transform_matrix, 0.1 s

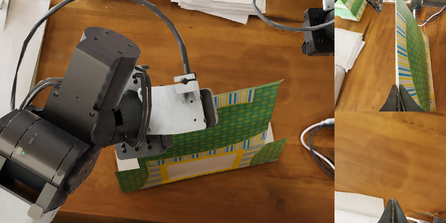R 432 -196 122, -3 30 -95, 19 -94 -30, 0. L 288 21 295, 32 -56 -76, -94 -26 -21, 2. Camera 153 21 951, 19 1 -98, 5 -100 0
right matrix: 0.982 0.189 -0.032 0.432 0.189 -0.935 0.298 -0.196 0.027 -0.299 -0.954 0.122; gripper: 0.000
left matrix: 0.080 -0.944 0.320 0.288 -0.785 -0.258 -0.564 0.021 0.615 -0.206 -0.761 0.295; gripper: 0.002

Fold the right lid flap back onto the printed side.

right matrix: 0.979 0.185 -0.089 0.428 0.204 -0.921 0.332 -0.192 -0.020 -0.343 -0.939 0.112
left matrix: 0.046 -0.960 0.276 0.314 -0.781 -0.207 -0.589 0.022 0.623 -0.188 -0.759 0.283; gripper: 0.000
